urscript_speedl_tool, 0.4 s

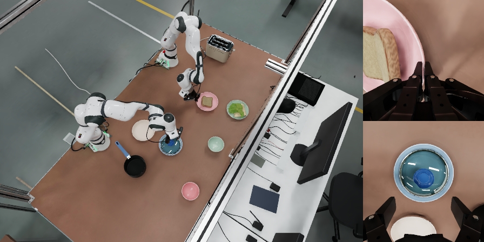R -62 1710 678, 0 100 1, -32 0 -95, 88. L 167 1844 1096, 43 90 -5, -90 43 9, 5. Camera 1895, 1 90 43, 100 -2 0

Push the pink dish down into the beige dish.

speedl(in_tool([-0.062, 0.013, 0.007, -0.01, -0.01, 0.31]), a=5) # right
rq_move(0) # right
speedl(in_tool([0.040, 0.009, -0.127, 0.02, 0.18, 0.34]), a=5) # left
rq_move(255) # left
